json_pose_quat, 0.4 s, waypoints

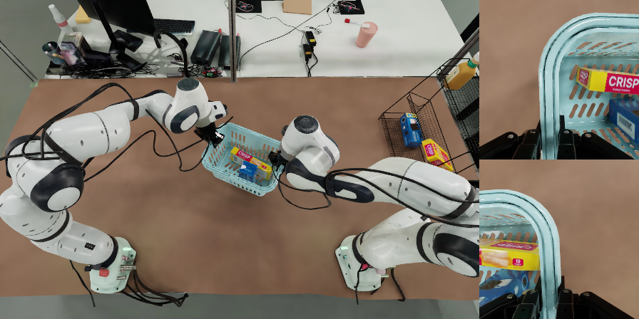R 288 -183 247, 3 8 -100, -45 -89 -9, 19. L 409 93 242, -7 -14 -99, -41 -90 16, 19. Camera -157 -12 1258, 44 -1 -90, -1 -100 0
{"right": {"position": [0.288, -0.183, 0.247], "rotation": [0.044, -0.971, 0.234, -0.004], "gripper": 0.019}, "left": {"position": [0.409, 0.093, 0.242], "rotation": [0.076, 0.974, -0.214, -0.019], "gripper": 0.019}}

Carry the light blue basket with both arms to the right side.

{"right": {"position": [0.291, -0.245, 0.222], "rotation": [0.068, -0.970, 0.234, -0.015], "gripper": 0.000}, "left": {"position": [0.418, 0.031, 0.222], "rotation": [0.064, 0.976, -0.206, -0.015], "gripper": 0.000}}
